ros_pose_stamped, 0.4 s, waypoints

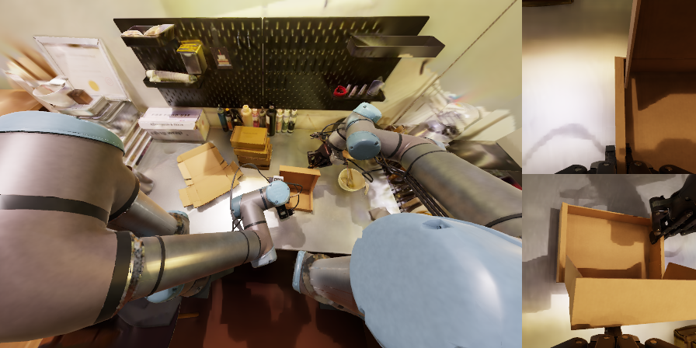R 461 -197 153, -10 35 -93, 9 94 34, 0. L 335 -41 27, 26 -2 -97, -9 -100 0, 8. Camera 76 1 748, 49 5 -87, 7 -100 -2
right_pose: {position: {x: 0.4610, y: -0.1973, z: 0.1527}, orientation: {x: -0.035, y: -0.982, z: -0.177, w: 0.055}}
right_gripper: {position: 0.0001}
left_pose: {position: {x: 0.3346, y: -0.0412, z: 0.0270}, orientation: {x: 0.990, y: -0.046, z: 0.131, w: 0.006}}
left_gripper: {position: 0.0085}

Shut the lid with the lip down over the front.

right_pose: {position: {x: 0.4106, y: -0.1926, z: 0.1587}, orientation: {x: -0.043, y: -0.983, z: -0.174, w: 0.026}}
right_gripper: {position: 0.0000}
left_pose: {position: {x: 0.3334, y: -0.0408, z: 0.0259}, orientation: {x: 0.991, y: -0.045, z: 0.128, w: 0.005}}
left_gripper: {position: 0.0002}
